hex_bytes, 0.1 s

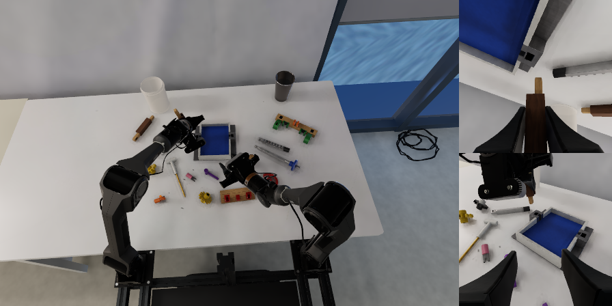R -26 853 443, -57 39 72, 77 -4 63, 51. L -193 866 612, -4 78 63, -90 25 -36, 22. Camera 979, -2 87 49, 100 3 0

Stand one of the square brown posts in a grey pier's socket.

8077F97FF8098097FB7F782E7AB7FE81C7BC938FFF
